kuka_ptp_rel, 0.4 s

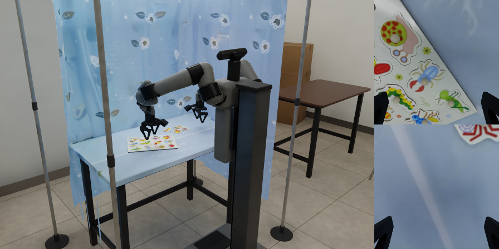R joints -40 42 -42 -89 -25 46 -78, 514 -269 81, 0 0 -100, 94 -33 0, 88. L joints -59 48 -67 -88 -30 -28 -66, 449 178 98, 0 -1 -100, -47 88 0, 89. Camera -1060 1173 820, 72 -61 -34, -65 -76 0

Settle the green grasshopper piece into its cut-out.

R: GRIP(89.6)
L: PTP_REL {A1 -1.14, A2 0.08, A3 -0.48, A4 -1.29, A5 -1.33, A6 -4.39, A7 0.26}
L: GRIP(89.6)
